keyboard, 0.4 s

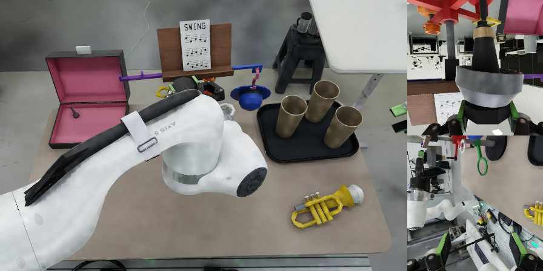R 449 603 422, -86 50 -10, 50 86 8, 87. L -57 569 514, -40 26 88, -91 0 -41, 57. Camera 982, -1 84 54, 100 1 0

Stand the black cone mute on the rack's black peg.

L> a1 f9 x40
